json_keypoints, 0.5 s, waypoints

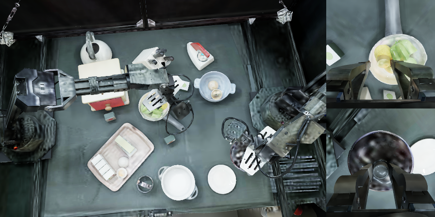R -146 -314 100, 1 -3 -100, -72 69 -3, 25. L 82 -40 55, -1 0 -100, -59 81 0, 36. Camera -191 -25 909, 27 -2 -96, -9 -100 -1
{"right": {"points": [-147.4, -310.2, 220.4, -129.2, -329.3, 101.1, -162.1, -298.0, 99.7]}, "left": {"points": [82.4, -39.5, 174.5, 65.2, -17.1, 54.6, 98.0, -62.0, 54.4]}}

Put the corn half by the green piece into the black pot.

{"right": {"points": [-147.5, -310.1, 220.5, -138.4, -320.5, 100.9, -152.9, -306.7, 100.3]}, "left": {"points": [78.8, -40.2, 166.9, 61.2, -16.2, 47.3, 94.3, -61.4, 46.5]}}
